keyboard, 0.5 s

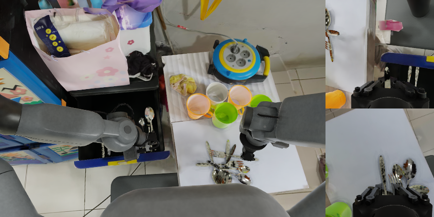R 287 908 174, 9 99 -7, -27 -4 -96, 24. L -31 945 224, 33 94 11, -92 35 -16, 13. Camera 976, 0 93 36, 100 0 0

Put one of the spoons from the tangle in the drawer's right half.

R> d9 f1 s2 q3 L> a6 f3 w7 j1 x13
